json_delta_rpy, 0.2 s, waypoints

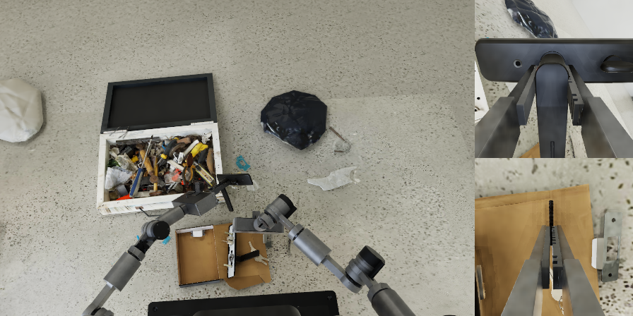R 438 -52 43, 22 10 -97, -6 -99 -11, 2. L 562 39 184, 59 -75 -31, -36 -59 72, 22. Camera 15 8 1428, 46 -1 -89, -5 -100 -1

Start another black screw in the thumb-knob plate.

{"right": {"position": {"x": -0.1, "y": 0.1, "z": -0.1}, "rotation": {"roll": -0.8, "pitch": 0.3, "yaw": 0.0}, "grip": 0.00}, "left": {"position": {"x": 0.1, "y": 0.0, "z": 1.1}, "rotation": {"roll": -11.0, "pitch": 15.3, "yaw": 4.8}, "grip": 0.00}}
